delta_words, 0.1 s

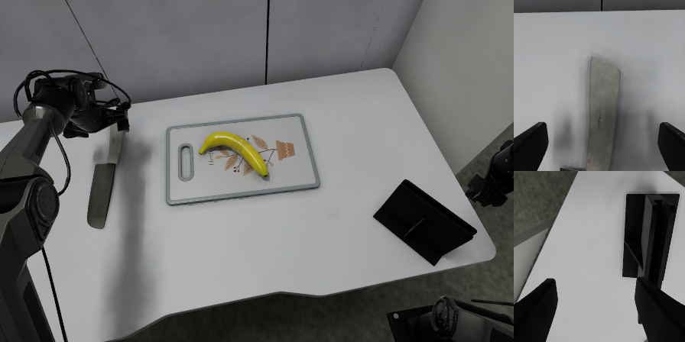R 403 504 268, 14 97 18, -71 23 -66, 59. L -364 626 480, -6 93 36, 98 0 18, 89. Camera 700, 0 87 50, 100 0 0

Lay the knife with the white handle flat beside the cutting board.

R tipaway 0 open 1 L right 5 up 39 near 25 tipaway 6 cw 1 tipleft 1 open 1
